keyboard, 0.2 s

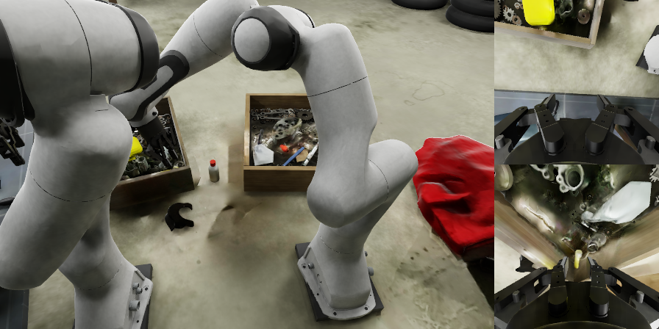R -256 678 707, 34 93 -13, 32 1 95, 32. L -595 521 568, -1 100 0, 47 1 -88, 70. Camera 794, 0 71 71, 100 0 0

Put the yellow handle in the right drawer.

R> d2 f6 s1 L> x1
